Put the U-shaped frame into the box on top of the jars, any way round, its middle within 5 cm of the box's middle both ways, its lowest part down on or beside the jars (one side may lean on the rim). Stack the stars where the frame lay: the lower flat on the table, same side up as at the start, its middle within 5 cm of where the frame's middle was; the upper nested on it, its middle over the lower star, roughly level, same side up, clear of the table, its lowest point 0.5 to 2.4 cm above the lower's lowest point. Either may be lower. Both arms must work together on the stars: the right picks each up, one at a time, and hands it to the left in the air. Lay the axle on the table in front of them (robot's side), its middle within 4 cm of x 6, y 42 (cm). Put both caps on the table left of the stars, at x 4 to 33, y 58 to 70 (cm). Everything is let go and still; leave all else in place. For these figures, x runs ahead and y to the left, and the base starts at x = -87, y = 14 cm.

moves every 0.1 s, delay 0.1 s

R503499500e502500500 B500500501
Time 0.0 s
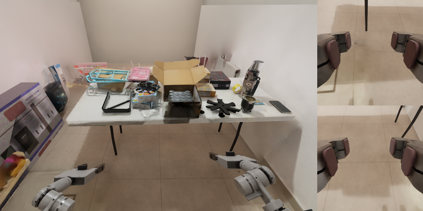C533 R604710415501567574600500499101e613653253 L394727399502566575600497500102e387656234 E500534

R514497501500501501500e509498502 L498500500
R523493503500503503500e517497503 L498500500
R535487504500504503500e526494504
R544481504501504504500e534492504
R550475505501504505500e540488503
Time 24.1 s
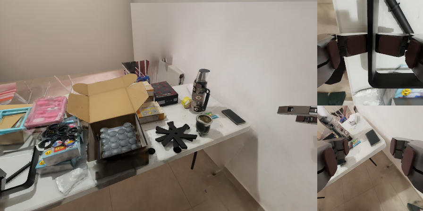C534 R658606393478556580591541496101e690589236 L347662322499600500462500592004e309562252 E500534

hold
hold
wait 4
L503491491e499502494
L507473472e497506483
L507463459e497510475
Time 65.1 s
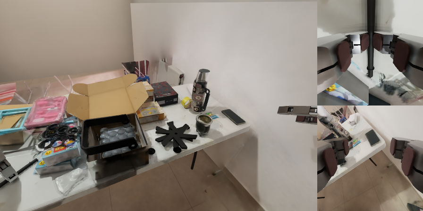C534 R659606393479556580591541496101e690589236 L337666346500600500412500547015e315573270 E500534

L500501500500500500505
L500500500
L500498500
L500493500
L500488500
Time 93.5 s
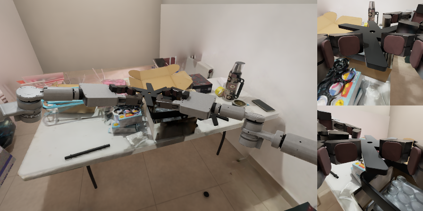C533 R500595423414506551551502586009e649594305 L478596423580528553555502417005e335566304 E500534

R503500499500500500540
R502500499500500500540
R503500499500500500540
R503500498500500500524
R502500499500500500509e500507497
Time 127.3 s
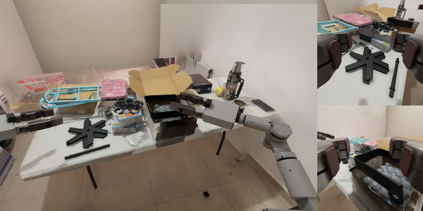C533 R526601418415503553553502585101e615635288 L374611397563526573576497435101e306570236 E500534

L487453473499500504500e501474472
L493471485e501482482
L498490494e501492493
hold
hold
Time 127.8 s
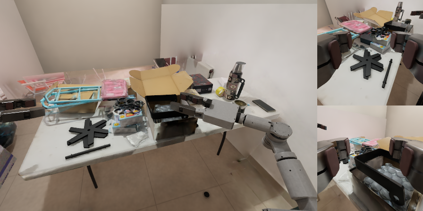C533 R526601418415503553553502585101e615635288 L369593387562529573576500435101e306559225 E500534

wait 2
R503501500e503500500
R511501501501501500500e510501495
R521502501502504500500e520503488
R531503500502506500500e529505480
R536509497501506499500e536504475
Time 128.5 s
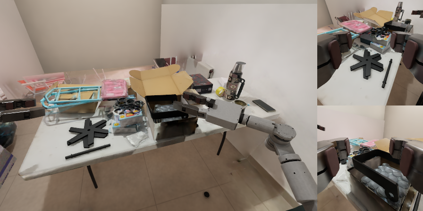C533 R532600418417501556556501583101e621636284 L369593387562529573576500435101e306559225 E500534

R540512495500506500500e542501470
R541517491499506500500e547498464
R540524487497506499500e550494459
R538532483495506499500e551488455
R536540480492506500500e551482453
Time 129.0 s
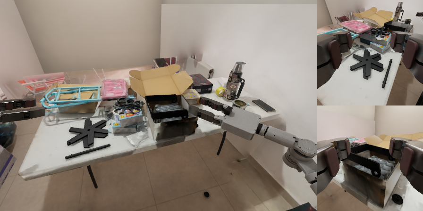C533 R553606414424501565565503576101e644634266 L369593387562529573576500435101e306559225 E500534

R534553478489507499500e550476453
R534562475486507499500e547470455
R535572473483507499500e543464459
R536579468481508498500e538461464
R538585463480508497500e533459468
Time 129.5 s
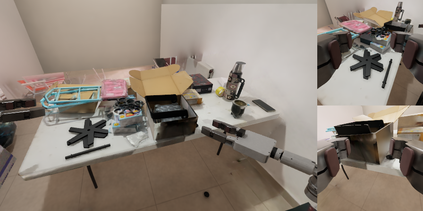C533 R572637402434518573575520563101e668620244 L369593387562529573576500435101e306559225 E500534

R541586460479508496500e528459474
R540583457480508495500e523461479
R538573457483508495500e518465483
R533561459485506496500e514471488
R525545467489504497500e509478493
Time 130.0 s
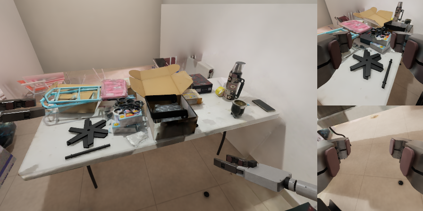C533 R593678381448548571585533541101e681601231 L369593387562529573576500435101e306559225 E500534

R515526480493503498500e505487496
R504509491497501500500e502495499
hold
hold
hold
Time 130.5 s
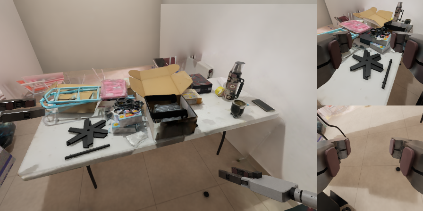C533 R598688373451555568587534535101e684596229 L369593387562529573576500435101e306559225 E500534

hold
R504511499498503500500e499503501
R516543494492509501500e495512501
R528583481485515502500e489524500
R536619459479521501500e482534497
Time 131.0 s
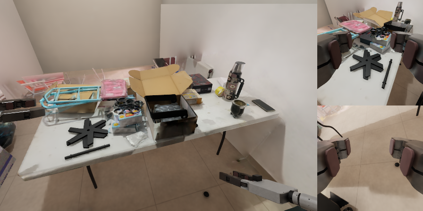C533 R603700372457560567589538523101e682599229 L369593387562529573576500435101e306559225 E500534

R539645430473525500500e476540494
R519588450483514500500e484526495
R512591429480514499500e481526494
R521630380470520495500e470537491
R508584412480511497500e480524493
